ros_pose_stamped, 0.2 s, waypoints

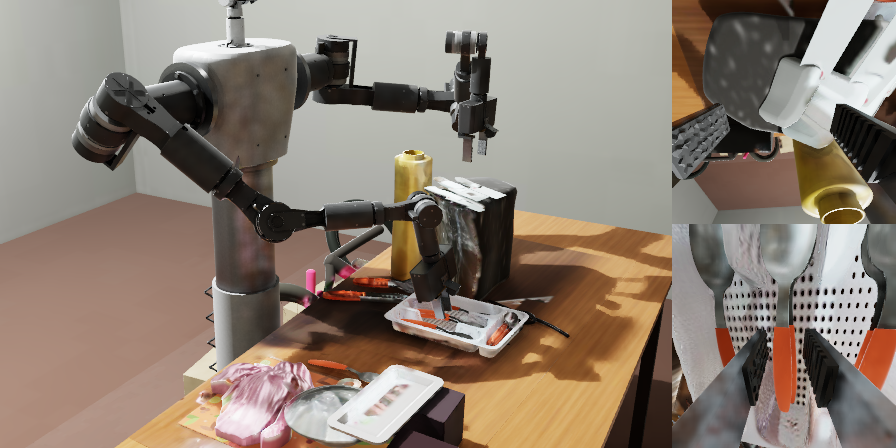R 538 95 45, 17 18 -97, 0 -98 -18, 27. L 459 398 352, -1 -2 -100, -1 -100 2, 80. Camera 1299 -1473 894, -53 78 -34, 83 56 0
right_pose: {position: {x: 0.5378, y: 0.0953, z: 0.0450}, orientation: {x: -0.992, y: 0.006, z: -0.087, w: 0.090}}
right_gripper: {position: 0.0275}
left_pose: {position: {x: 0.4586, y: 0.3980, z: 0.3525}, orientation: {x: 1.000, y: -0.003, z: -0.003, w: 0.009}}
left_gripper: {position: 0.0800}

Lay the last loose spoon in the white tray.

right_pose: {position: {x: 0.5326, y: 0.0817, z: 0.0691}, orientation: {x: -0.993, y: 0.006, z: -0.086, w: 0.086}}
right_gripper: {position: 0.0266}
left_pose: {position: {x: 0.4576, y: 0.3984, z: 0.3505}, orientation: {x: 1.000, y: -0.003, z: -0.003, w: 0.009}}
